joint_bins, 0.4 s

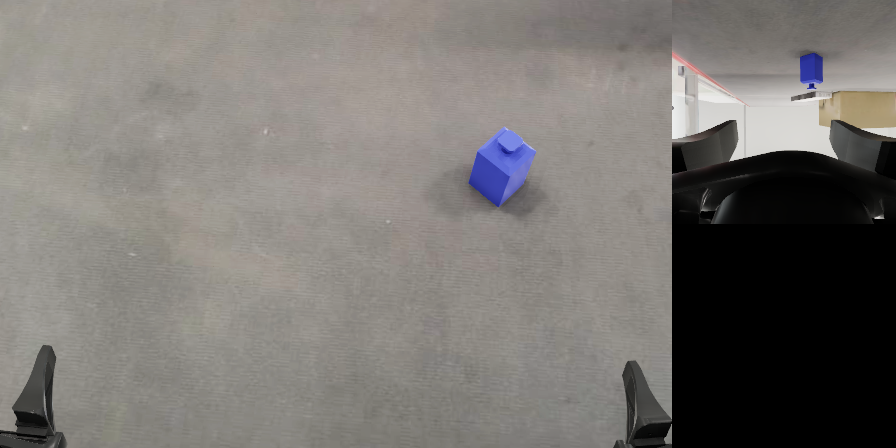R joints 7 23 -7 0 12 0, 206 -277 172, 91 11 -41, -12 99 1, 86. L joints -3 16 -2 -3 7 4, 199 289 175, 97 -5 -23, 6 100 3, 86. Camera 1 1 803, 47 2 -88, 4 -100 0

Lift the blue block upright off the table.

134 225 60 154 151 85 255 83 194 107 128 78 126 255
